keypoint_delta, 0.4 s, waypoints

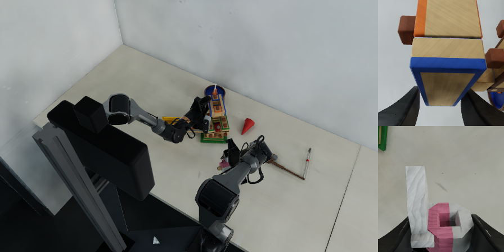R 136 1010 594, -38 87 31, 29 43 -85, 49. L 73 983 881, 63 -1 77, 0 100 2, 37. Camera 1176, -1 79 61, 100 1 0

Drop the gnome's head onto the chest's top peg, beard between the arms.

R500500500513519464488482536 L500500500501489499501514500
